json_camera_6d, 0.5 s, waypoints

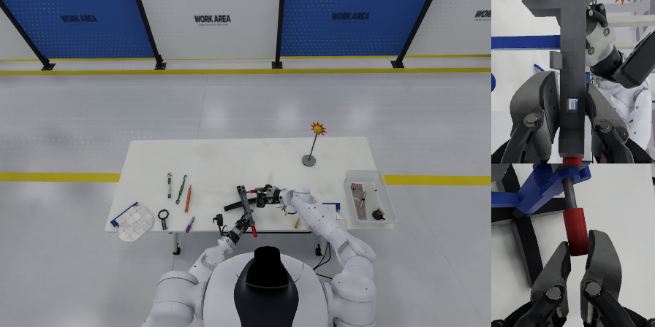R 60 137 1346, -77 -7 64, 2 -100 -9, 16. L 17 244 1251, 58 -65 49, 4 -58 -82, 22. Camera 1335, -3 -55 -84
{"right": {"position": [0.060, 0.137, 1.346], "rotation": [-0.640, 0.051, -0.767, 0.023, -0.996, -0.086], "gripper": 0.016}, "left": {"position": [0.017, 0.244, 1.251], "rotation": [-0.813, -0.495, 0.305, 0.044, -0.576, -0.817], "gripper": 0.022}}

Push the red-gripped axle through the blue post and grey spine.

{"right": {"position": [0.055, 0.136, 1.341], "rotation": [-0.609, 0.085, -0.788, -0.026, -0.996, -0.087], "gripper": 0.000}, "left": {"position": [0.020, 0.246, 1.249], "rotation": [-0.807, -0.501, 0.313, 0.036, -0.571, -0.820], "gripper": 0.000}}
